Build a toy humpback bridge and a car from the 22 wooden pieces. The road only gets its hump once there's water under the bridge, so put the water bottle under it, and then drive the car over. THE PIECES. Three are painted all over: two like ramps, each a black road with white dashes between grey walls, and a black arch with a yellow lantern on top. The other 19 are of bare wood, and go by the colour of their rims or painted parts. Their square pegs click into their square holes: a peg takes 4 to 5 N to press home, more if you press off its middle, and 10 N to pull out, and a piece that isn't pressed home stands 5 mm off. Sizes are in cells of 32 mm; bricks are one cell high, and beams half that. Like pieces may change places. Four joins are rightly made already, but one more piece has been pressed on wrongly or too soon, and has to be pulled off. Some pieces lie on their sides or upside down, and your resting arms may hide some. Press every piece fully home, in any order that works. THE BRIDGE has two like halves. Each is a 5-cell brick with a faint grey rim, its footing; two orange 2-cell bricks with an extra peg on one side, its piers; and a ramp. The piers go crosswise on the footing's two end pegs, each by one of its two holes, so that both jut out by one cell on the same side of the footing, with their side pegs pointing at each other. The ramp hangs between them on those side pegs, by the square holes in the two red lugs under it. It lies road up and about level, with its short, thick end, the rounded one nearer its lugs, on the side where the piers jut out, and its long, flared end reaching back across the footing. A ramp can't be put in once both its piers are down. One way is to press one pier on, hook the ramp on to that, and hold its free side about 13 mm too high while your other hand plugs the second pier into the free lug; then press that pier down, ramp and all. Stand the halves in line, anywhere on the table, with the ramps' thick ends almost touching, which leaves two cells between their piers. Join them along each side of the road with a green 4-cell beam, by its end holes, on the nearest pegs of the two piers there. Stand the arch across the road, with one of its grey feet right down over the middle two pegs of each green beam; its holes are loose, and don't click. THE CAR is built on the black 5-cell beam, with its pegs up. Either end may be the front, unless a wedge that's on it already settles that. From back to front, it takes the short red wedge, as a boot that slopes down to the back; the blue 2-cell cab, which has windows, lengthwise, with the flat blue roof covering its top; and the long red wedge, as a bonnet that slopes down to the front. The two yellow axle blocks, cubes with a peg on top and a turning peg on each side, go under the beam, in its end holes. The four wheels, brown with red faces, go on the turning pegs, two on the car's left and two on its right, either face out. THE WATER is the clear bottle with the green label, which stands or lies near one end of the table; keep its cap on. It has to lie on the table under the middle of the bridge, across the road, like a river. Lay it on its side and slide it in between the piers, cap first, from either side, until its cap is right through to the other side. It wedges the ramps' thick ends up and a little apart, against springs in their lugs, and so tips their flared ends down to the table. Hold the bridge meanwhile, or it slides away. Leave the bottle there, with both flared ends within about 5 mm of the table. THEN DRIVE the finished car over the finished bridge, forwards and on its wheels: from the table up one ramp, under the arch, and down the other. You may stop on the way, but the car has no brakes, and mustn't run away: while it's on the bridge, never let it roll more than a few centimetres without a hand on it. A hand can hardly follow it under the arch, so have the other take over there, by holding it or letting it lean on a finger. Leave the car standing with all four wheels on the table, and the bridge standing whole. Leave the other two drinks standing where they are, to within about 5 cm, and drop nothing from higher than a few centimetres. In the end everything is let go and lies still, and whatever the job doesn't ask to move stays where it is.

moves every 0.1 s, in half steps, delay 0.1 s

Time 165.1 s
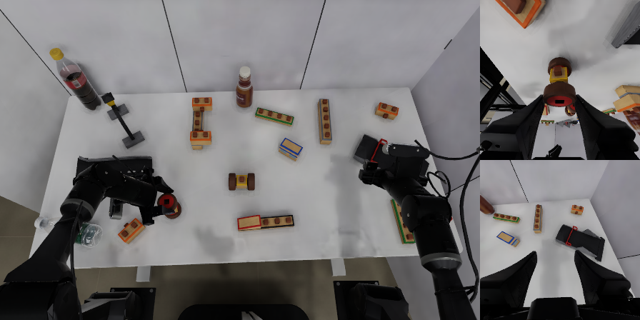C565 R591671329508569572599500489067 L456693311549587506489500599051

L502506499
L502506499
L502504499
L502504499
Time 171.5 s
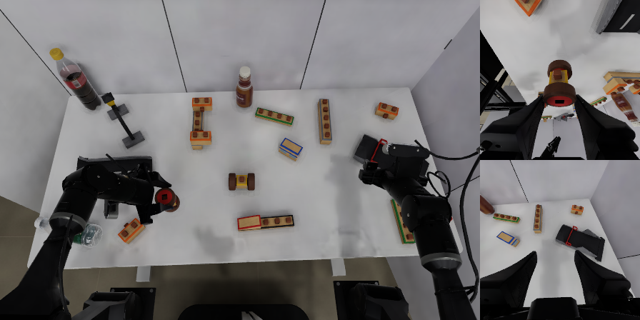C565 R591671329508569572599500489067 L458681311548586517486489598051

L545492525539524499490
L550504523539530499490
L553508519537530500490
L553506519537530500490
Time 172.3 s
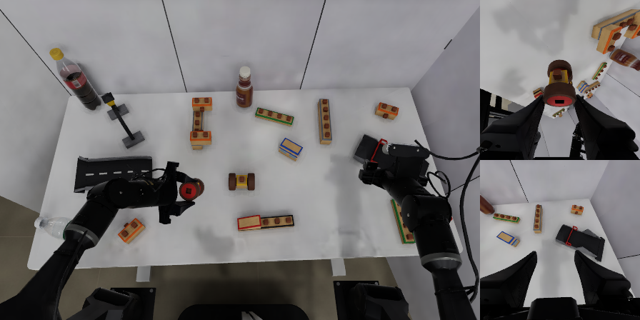C565 R591671329508569572599500489067 L474680314556577531519451585051

L545510510539526506490
L542510509540526508490
L539512506541524509490
L538514504539522512490
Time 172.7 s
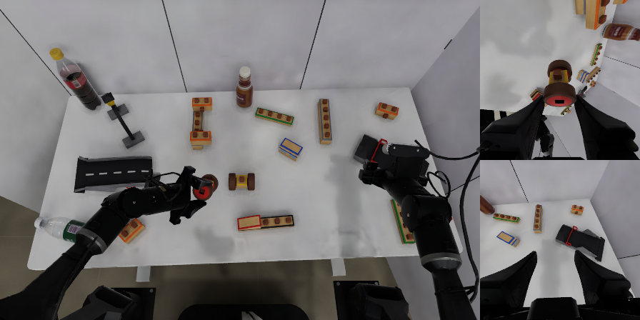C565 R591671329508569572599500489067 L482681314560571537534436569051

L533516502540522514490
L530516501540520514490
L525518498541520516490
L523520497540520518490
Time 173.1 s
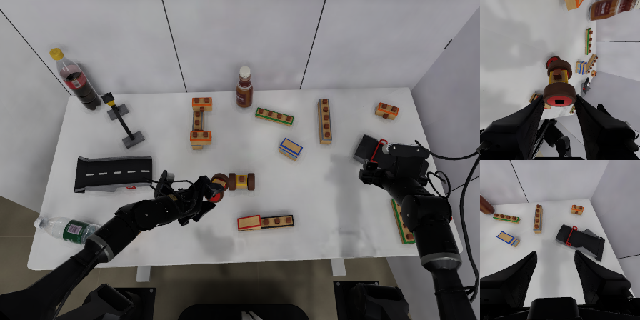C565 R591671329508569572599500489067 L489682312562566542547426548051

L524526484534524519490
L526532468525528520490
L527538450519534520490
L526542442515536520490
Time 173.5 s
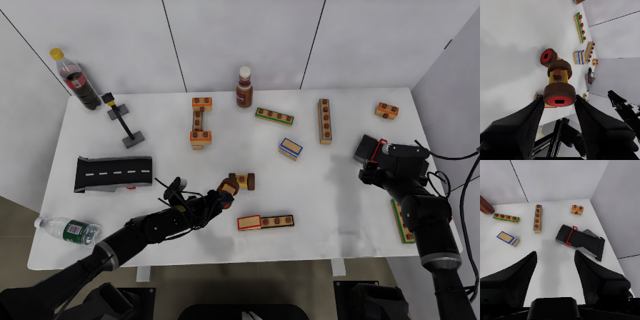C565 R591671329508569572599500489067 L494685307564564543559424526051

L507524484522516517490
L489506531528494510490
L471488568535476507490
L462480580537470506490
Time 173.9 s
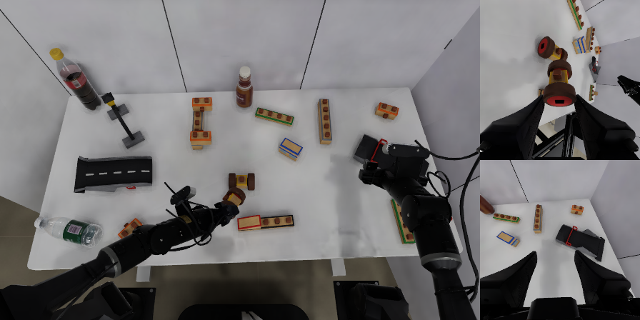C565 R591671329508569572599500489067 L496688304564564543566426512051

L458476578535468507490
L455474575535466507490
L472500531526486517490
L497526486517508526490
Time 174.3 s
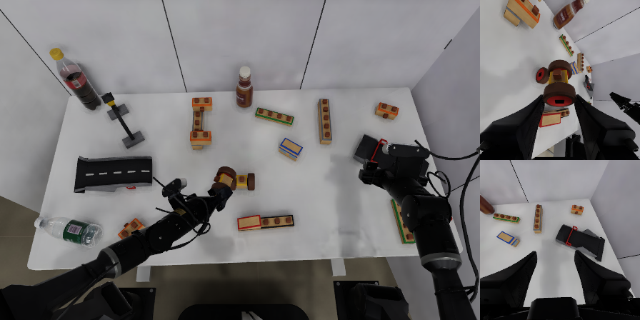C565 R591671329508569572599500489067 L491683315556554563565424507051

L512546454511526532490
L514552445509530533490
L503544460516524534490
L492536475525518535490
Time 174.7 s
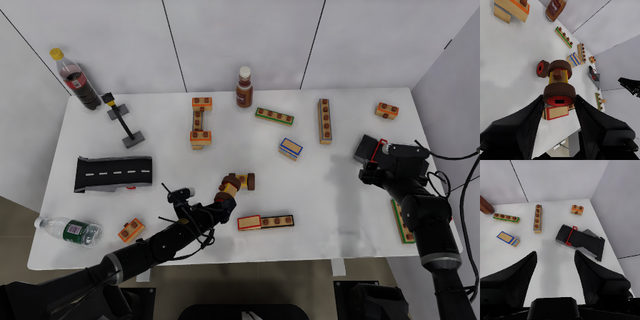C565 R591671329508569572599500489067 L494687308557557559574433492051

L480528489532512537490
L475526493534512536490
L472524496535510538490
L472522496533510538490
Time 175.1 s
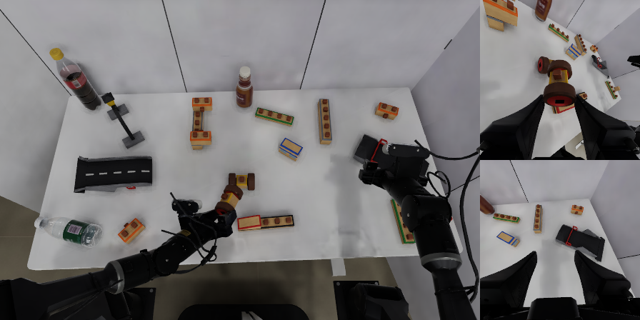C565 R591671329508569572599500489067 L493690303554557561582449475051

L471520497534510540490
L466520496534508540490
L462520498534508540490
L462518498534508540490
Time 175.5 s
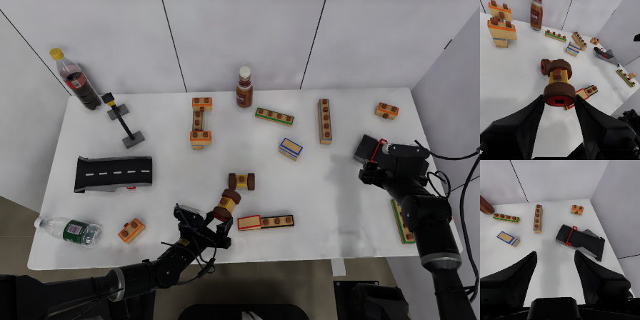C565 R591671329508569572599500489067 L491692301550556567587470460051

L461516501532508541490
L461514501532508541490
L462530502528504538490
L465542504526502533490
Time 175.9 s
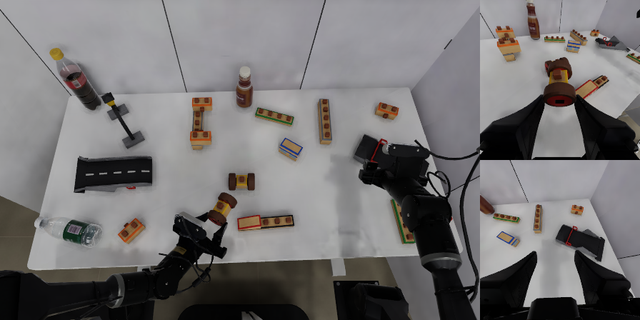C565 R591671329508569572599500489067 L487694300545553572587494451051

L471538508520500522490
L481530508513500512490
L488526507509498505490
L490526506506498504490
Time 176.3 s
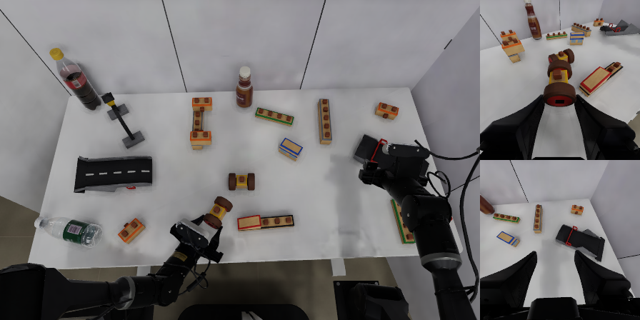C565 R591670329508569572599500489067 L484700300540553575586506449051

L490522506506498504490
L490514508508498503490
L490512508508498503490
L489514509508498503490
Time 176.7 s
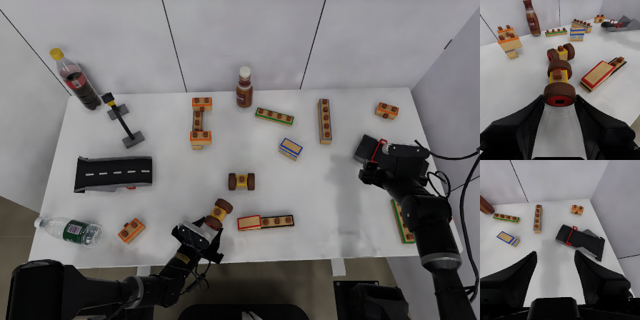C565 R591670329508569572599500489067 L484704299540553575586507449051

L488516507506498504490
L488514507505498502490
L489508509507498501490
L489504509508498503490
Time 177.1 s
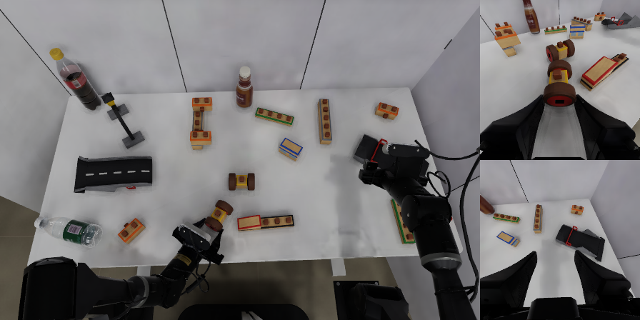C565 R591670329508569572599500489067 L484706299540553575586507449051

L489500509508498503490
L487498510508498503490
L487498510506496504490
L487498510506498504490
L487498510506498504490
L487498510506496504490
L489498509506498504490
L489498509506498504490
L489498509506498504490
L489498509506498504490
L489498509505498502490
L489498509505498502490
L488498507506498504490
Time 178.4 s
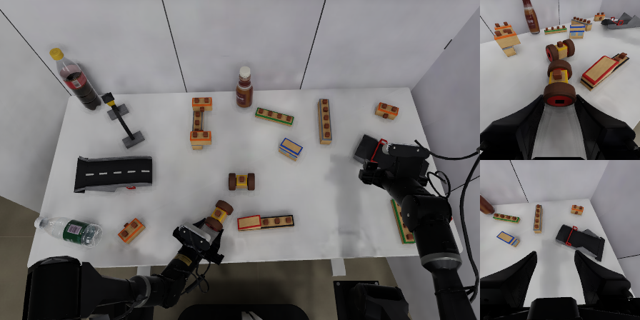C565 R591670329508569572599500489067 L484707299540553575586507449051

L490500506506498504490
L488500507506498504490
L488498507505496502490
L480498515506496504490
L473498518506498504490
L471498518506498504490
L477500514
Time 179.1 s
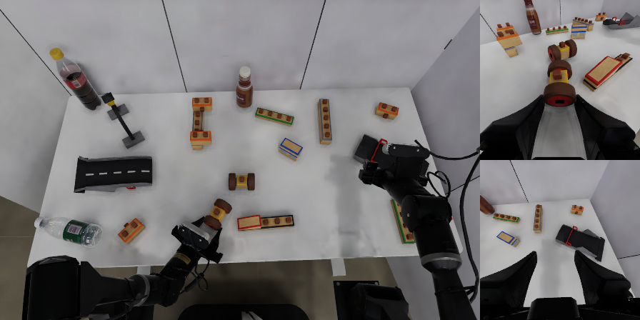C565 R591670329508569572599500489067 L482707301540552575586508450051

L486500508
L493500503
L497500499
L499500498
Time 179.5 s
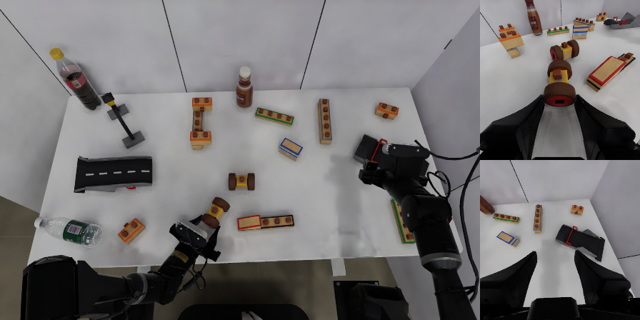C565 R591670329508569572599500489067 L482706301540552576586508449051

L501500497
L500498500
L503498501505498502490
L500496504505498502490
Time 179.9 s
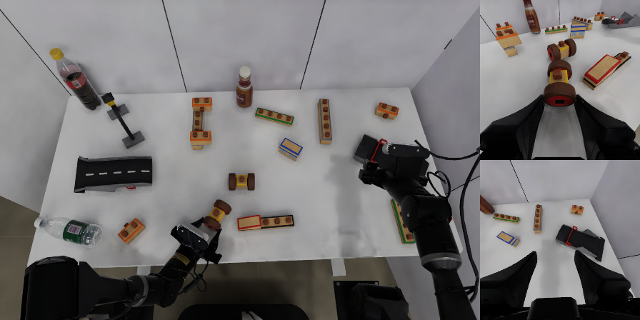C565 R591670329508569572599500489067 L483707300540553575585507449051

L497496508505496502490
L497496508507496501490
L497496508507498501490
L495496509507498501490
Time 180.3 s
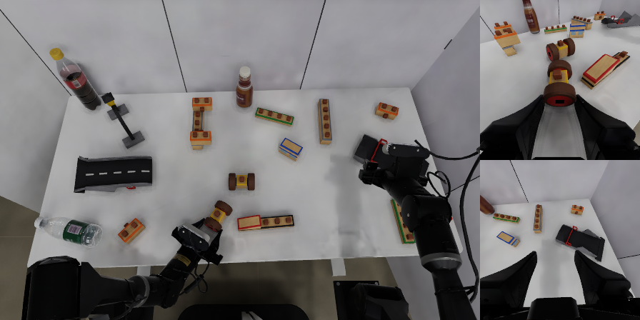C565 R591670329508569572599500489067 L483707299540553575585507448051

L493494509507496501490
L493494509507496501490
L494494511507498501490
L494494511507498501490
L494494511507496501490
L493494509507496501490
L493494509507496501490
L494494511507496501490
L493498509507496501490
L493504509508496503490
L493506509508496503490
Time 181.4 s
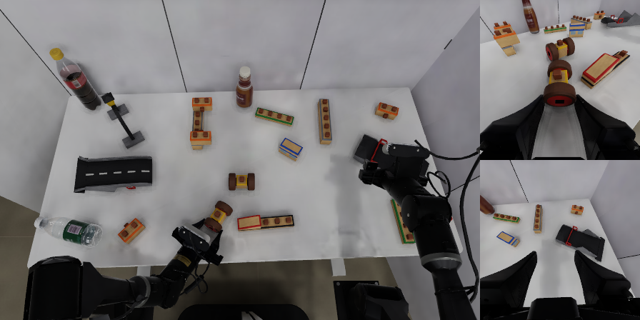C565 R591670329508569572599500489067 L483707299540553575585508448051

L493508509508498503490
L494508507505498502490
L493506505
L491506504503500503517
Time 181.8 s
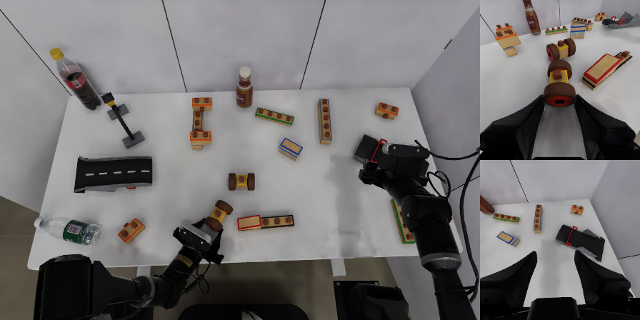C565 R591670329508569572599500489067 L484708300540551576586508450051

L491506504504500505517
L489506505504500505512
L487504505504498505500
L487502505504498505500
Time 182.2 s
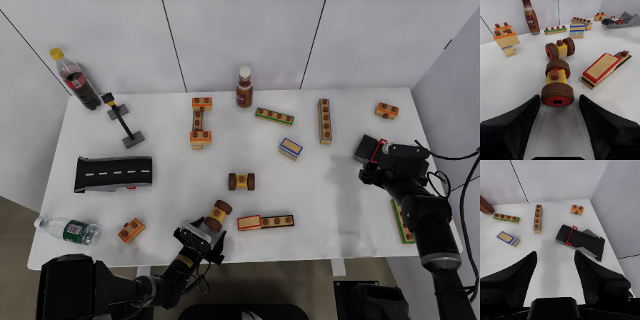C565 R591670329508569572599500489067 L484708299540551576586508449067

L487502505504498505500
L487504505504498505500
L487504505504498505500
L487502505504498505500
L487502505504498505500
L487504505504498505500
L487504505504498505500
L487502505504498505500
L487502505504498505500
L487504505504498505500
L487504505504498505500
L487502505504498505500
L487504505504498505500
L487504505504498505500
L487502505504498505500
R490496513494492496500 L483490494504498505500
R480490525487486495500 L476476484504498505500
R465484540481474490495 L475458476499496503500
R455484549476468488495 L474450474494494502500
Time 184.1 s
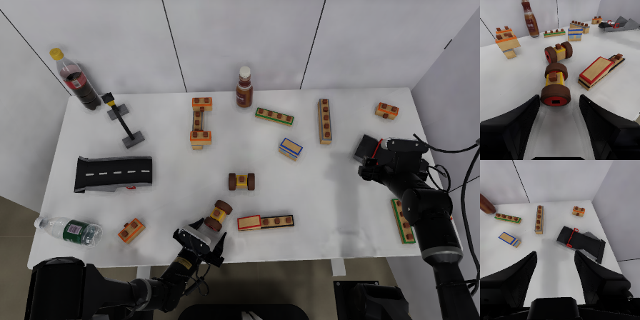C565 R590669332506571570600498493066 L484705297542550576585507448067

R449488549473464487494 L493446494486494493500
R445492546472462490500 L517440515482494482500
R456498531477470492500 L524452521484498483500
R459502526482472492500 L522450528491500482500
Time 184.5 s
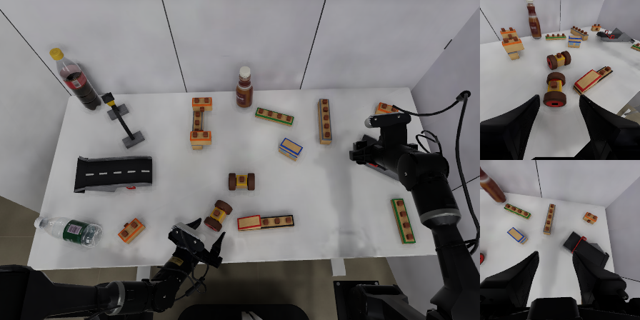C565 R583665341499579562599492512060 L485695296544553573587496451067

R458504524482474492500 L519444536496500480500
R455502527482472492500 L522434543497500476500
R467504515485480495500 L517452530500502485500
R465512514485478495493 L512452534503504486500
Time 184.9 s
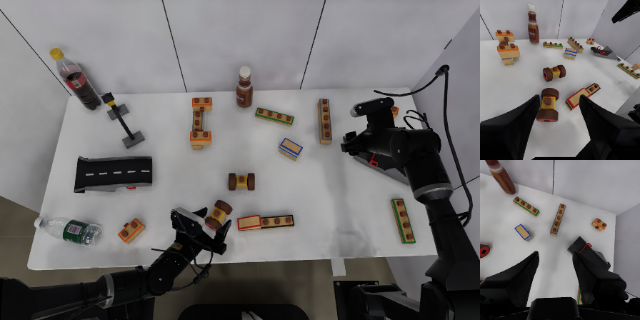C565 R577664346494584555596490526060 L489686301550550570586481452067

R459520517485474495493 L507446543504504483500
R451524522483470494500 L507434553504502479500
R465520514488478496500 L505452539503502486500
R462530513488478496500 L491458541504498490500
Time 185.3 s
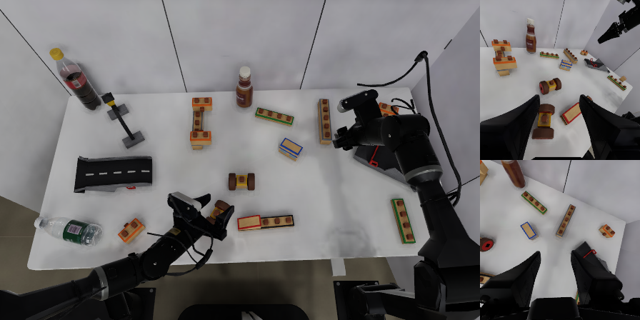C565 R572666350490587548592489538054 L491677308557544570582473450067

R457542517485474495500 L477456548508494493500
R448552521483470496500 L468448559508492493500
R445560518483468494500 L462444561513488495500
R444562516483468496500 L455446559516484496500
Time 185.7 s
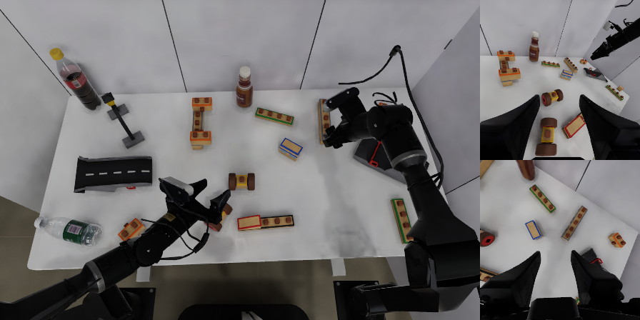C565 R566673353486590540586490551054 L488670316557539572582470452067

R443564514483468496500 L449446560518480497500
R460544508488478496500 L463464541513486499500
R458548504488476496500 L483490516501496502500
R452556504488472496500 L498514496491506506500
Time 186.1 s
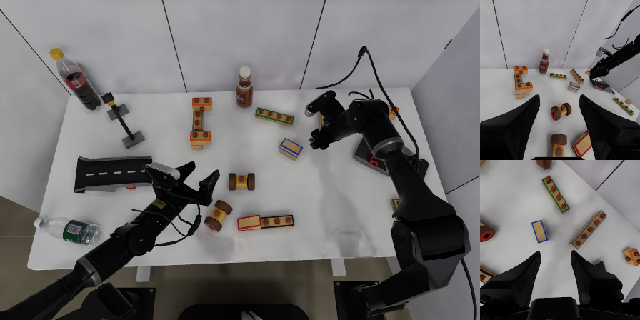C565 R559682356483593532577492563054 L482663323552532579585471456067

R448562506486470497500 L504522488488508507500
R445568503486470497500 L510534477480514508500
R442570502486468497500 L515544464476518510500
R456550498488476498500 L512534471480514508500
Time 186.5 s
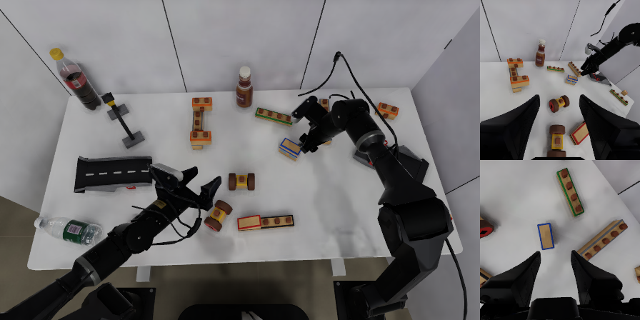C565 R552691358481596523567495574054 L484667320556541572583470452067

R462540498491480499500 L505530474480510508500
R466536496491482499500 L498532475479510511500
R474528493493486499500 L476512503489498511500
R482518492494490500500 L453488532503486507500
